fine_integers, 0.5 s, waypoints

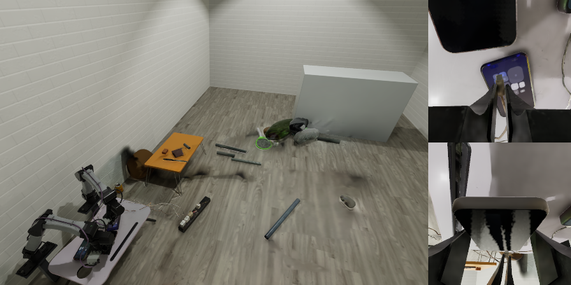R 378 -51 324, -6 17 -98, -95 -30 1, 76. L 323 80 334, -9 -35 -93, -96 -22 17, 10. Camera 1237 -589 1611, -23 79 -56, 96 28 0
37779,-5103,32417,-24445,17928,2300,7624,32266,7977,33420,22097,-17078,2110,970

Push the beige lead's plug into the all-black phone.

37733,-5125,32367,-24526,17929,2409,5982,33854,6644,33588,21713,-16184,4602,0
